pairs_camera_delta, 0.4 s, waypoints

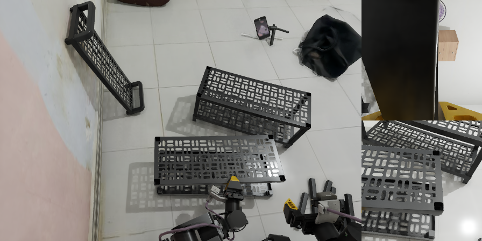R 384 247 687, -2 -52 86, 99 -10 -3, 94. L 218 247 945, 13 -85 51, 5 -51 -86, 17. Camera 1100, 5 -52 -85

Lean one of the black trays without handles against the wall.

R: position x=-9 y=+27 z=-9 rotation rx=-0.2 ry=-0.3 rz=+0.1 grip=-62 | L: position x=-10 y=-4 z=-2 rotation rx=-0.1 ry=-0.1 rz=+0.4 grip=-17
